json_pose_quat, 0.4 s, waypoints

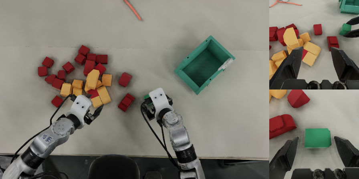R 345 -88 22, 62 39 -68, 51 -86 -2, 67. L 315 97 103, 69 -51 -51, -59 -81 1, 49. Camera 45 -40 1227, 27 1 -96, 3 -100 0
{"right": {"position": [0.345, -0.088, 0.022], "rotation": [0.118, -0.884, -0.239, -0.383], "gripper": 0.067}, "left": {"position": [0.315, 0.097, 0.103], "rotation": [0.158, 0.826, -0.268, 0.469], "gripper": 0.049}}

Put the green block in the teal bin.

{"right": {"position": [0.346, -0.088, 0.022], "rotation": [0.113, -0.882, -0.244, -0.386], "gripper": 0.011}, "left": {"gripper": 0.050}}
